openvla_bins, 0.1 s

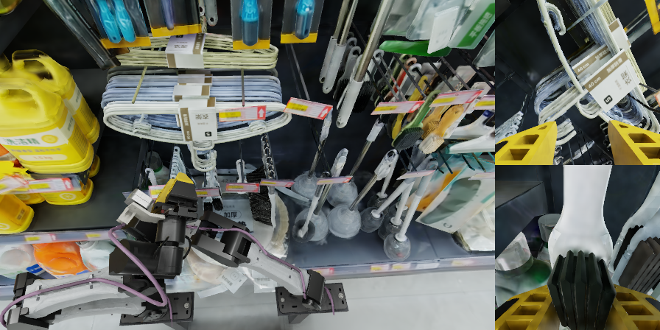R -309 110 1025, -5 -69 73, 100 -7 1, 29. L -154 35 634, 1 -91 40, 58 -32 -75, 43. Camera 1245, 0 -57 -82

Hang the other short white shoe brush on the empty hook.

128 130 124 124 125 120 0 128 128 128 128 128 128 117
